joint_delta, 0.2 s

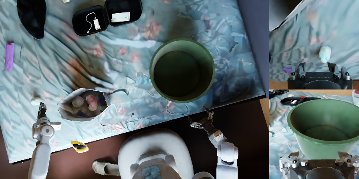R joints -114 76 72 136 19 -33 -38, 290 -335 204, 76 21 -61, 26 -97 0, 103. L joints -40 -15 98 -87 32 8 37, 559 588 170, 55 35 -76, -77 57 -29, 61. Camera 445 -63 1488, 5 3 -100, -27 -96 -5

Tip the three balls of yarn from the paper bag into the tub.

L468498419508369462617483
